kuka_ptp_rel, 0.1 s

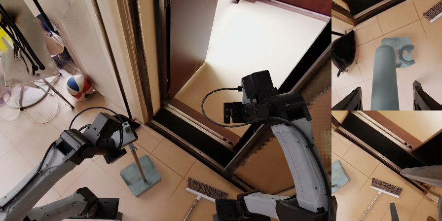R joints 16 77 98 -84 8 15, 272 -259 814, 47 -2 -88, -2 -100 1, 98. L joints -36 61 64 -69 -2 23, 192 177 710, 36 -22 -91, -82 -54 -19, 53. Camera -85 -9 1385, 55 2 -84, 1 -100 -1

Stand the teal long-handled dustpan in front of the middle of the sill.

L: PTP_REL {A1 0.03, A2 0.04, A3 -0.61, A4 0.67, A5 0.01, A6 0.03}
L: GRIP(51.7)
